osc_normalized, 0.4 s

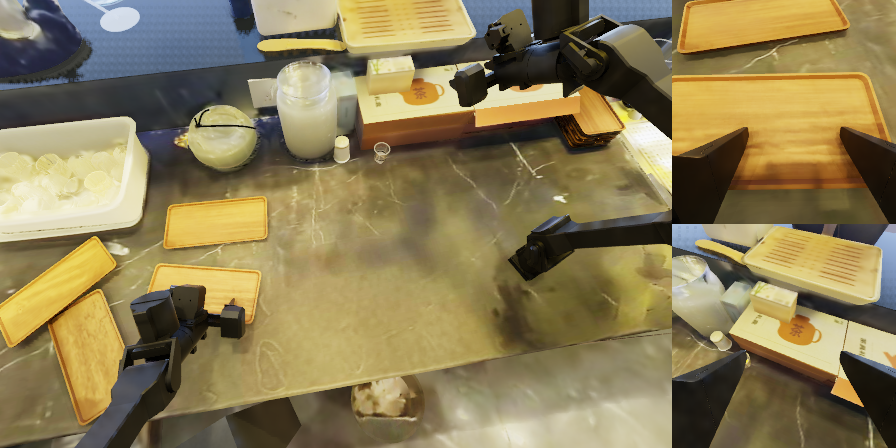R 349 -395 283, 75 -1 -66, 1 -100 3, 86. L 284 264 26, 54 -38 -75, -58 -82 0, 86. Camera 23 105 732, 37 -21 -91, -51 -86 0

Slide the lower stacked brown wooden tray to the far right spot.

[0.000, 0.000, 0.000, 0.000, 0.000, 0.000, -0.99, 0.004, -0.012, 0.005, 0.000, -0.002, 0.020, -1.00]
